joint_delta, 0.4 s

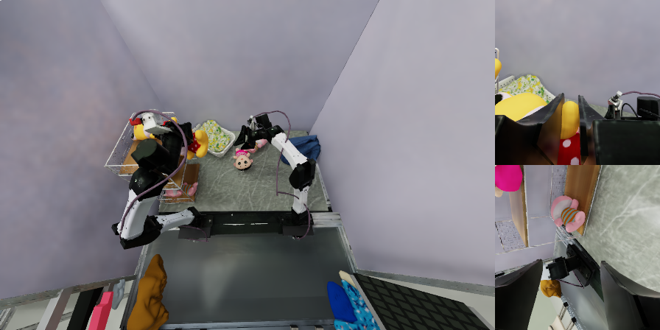R joints 28 113 114 -45 -40 41, 370 38 293, 18 83 -53, 19 -55 -81, 62. L joints -44 59 101 -33 -42 -15, 240 226 576, 99 -1 13, -6 -92 38, 17. Camera -174 10 971, 52 -2 -86, -2 -100 1

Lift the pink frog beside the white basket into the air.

R473511472478584354484 L500530582465454526483
